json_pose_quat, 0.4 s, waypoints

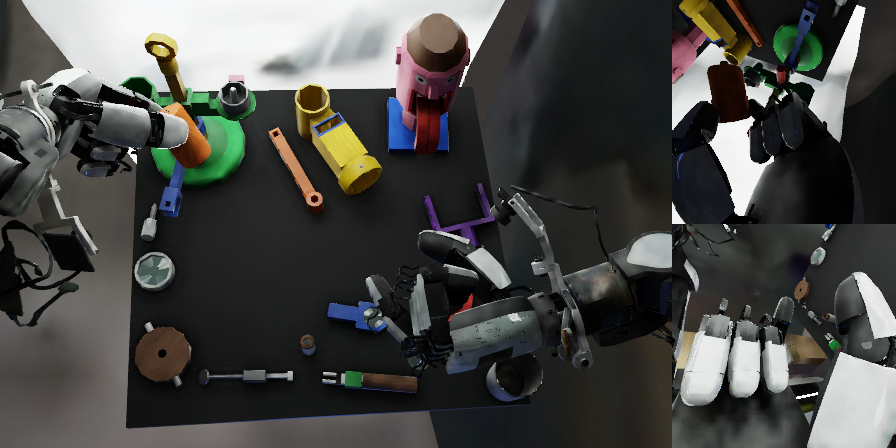R 365 -81 203, 51 51 -70, 63 -77 -10, 50, tips 41 104 63, 44 29 70, 24 70 -1, 38 69 -17, 50 68 -32. L 522 158 223, 32 -90 -30, 65 44 -62, 36, tips 22 -98 77, 22 -34 78, 20 -72 15, 37 -71 4, 53 -69 -8. Camera 150 -3 854, 37 -2 -93, -3 -100 0
{"right": {"position": [0.365, -0.081, 0.203], "rotation": [0.175, -0.873, -0.293, -0.348], "gripper": 0.050, "thumb": [0.041, 0.104, 0.063], "index": [0.044, 0.029, 0.070], "middle": [0.024, 0.070, -0.001], "ring": [0.038, 0.069, -0.017], "little": [0.050, 0.068, -0.032]}, "left": {"position": [0.522, 0.158, 0.223], "rotation": [0.334, 0.208, 0.779, -0.489], "gripper": 0.036, "thumb": [0.022, -0.098, 0.077], "index": [0.022, -0.034, 0.078], "middle": [0.020, -0.072, 0.015], "ring": [0.037, -0.071, 0.004], "little": [0.053, -0.069, -0.008]}}

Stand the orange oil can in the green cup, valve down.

{"right": {"position": [0.368, -0.079, 0.200], "rotation": [0.142, -0.928, -0.250, -0.239], "gripper": 0.061, "thumb": [0.041, 0.105, 0.063], "index": [0.043, 0.028, 0.070]}, "left": {"position": [0.536, 0.204, 0.225], "rotation": [0.384, 0.267, 0.808, -0.359], "gripper": 0.000}}
